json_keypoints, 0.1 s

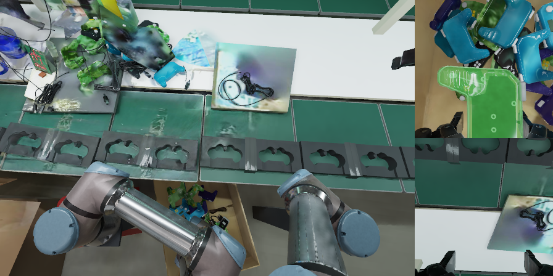R 373 -458 1180, 50 0 -87, 1 100 0, 88. L -91 -52 262, 0 0 -100, 93 37 0, 73. Camera 78 4 1507, 33 0 -94, 1 -100 1
{"right": {"points": [313.0, -457.4, 1284.3, 372.3, -511.7, 1180.2, 372.9, -404.1, 1180.1]}, "left": {"points": [-91.3, -52.1, 381.7, -48.2, -34.6, 261.7, -134.5, -69.4, 261.7]}}

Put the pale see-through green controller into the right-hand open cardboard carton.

{"left": {"points": [-65.5, -4.1, 315.6, -40.8, 5.8, 195.6, -90.6, -14.3, 195.7]}}
